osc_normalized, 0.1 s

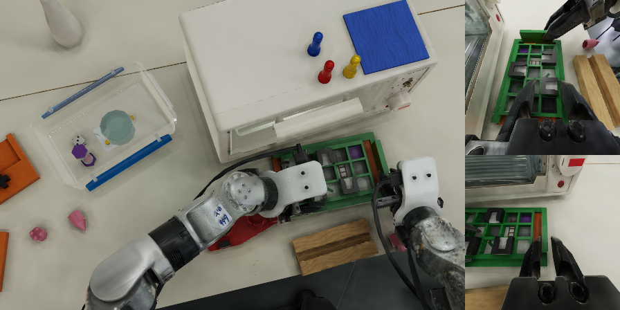R 264 -257 27, 78 0 -63, -1 -100 -1, 13. L 264 -145 28, -1 -79 -61, -100 1 -1, 35. Camera 142 16 819, 25 -5 -97, -21 -98 0

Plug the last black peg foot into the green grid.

[0.002, 0.000, 0.002, 0.000, 0.000, 0.000, 1.00, -0.002, -0.010, 0.091, -0.009, -0.005, 0.046, 0.12]
